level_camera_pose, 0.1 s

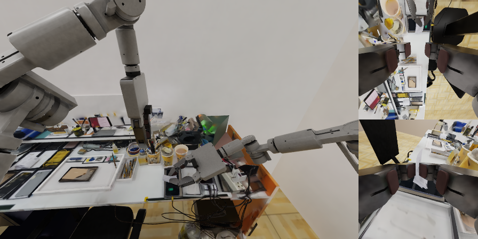R -50 582 402, -88 44 -17, -25 -12 96, 16. L -150 351 426, 1 100 0, 1 0 -100, 49. Base. Camera 635, 0 49 87, 100 1 0
R487646351412544483475488596016 L462588356501600500501500400049 B500500500

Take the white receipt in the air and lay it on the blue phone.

R487646350412544482475489596015
